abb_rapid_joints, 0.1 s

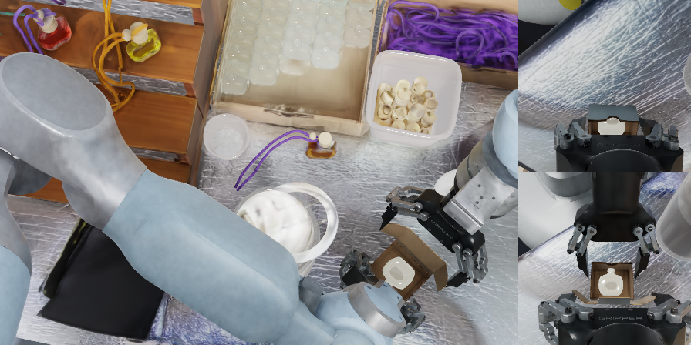R joints 14 41 -74 97 2 13 -66, 313 -148 47, -33 22 -92, 55 84 0, 103. L joints -3 -80 84 -108 68 -4 70, 285 -131 16, 38 -25 -89, 55 84 0, 76. Camera 128 14 1008, 26 5 -96, 20 -98 0
T_ROB_R: MoveAbsJ [13.8,41.1,-73.5,97.3,2.2,12.6,-65.7], vmax, fine, tool0;
T_ROB_R: g_MoveTo 103.2;
T_ROB_L: MoveAbsJ [-2.9,-80.4,84.3,-107.9,68.1,-3.9,70.4], vmax, fine, tool0;
T_ROB_L: g_MoveTo 76.2;

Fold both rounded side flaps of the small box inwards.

T_ROB_R: MoveAbsJ [13.6,40.9,-73.7,97.6,2.0,12.3,-65.4], vmax, fine, tool0;
T_ROB_R: g_MoveTo 103.6;
T_ROB_L: MoveAbsJ [-2.8,-80.4,84.3,-107.9,68.2,-3.9,70.4], vmax, fine, tool0;
T_ROB_L: g_MoveTo 76.5;
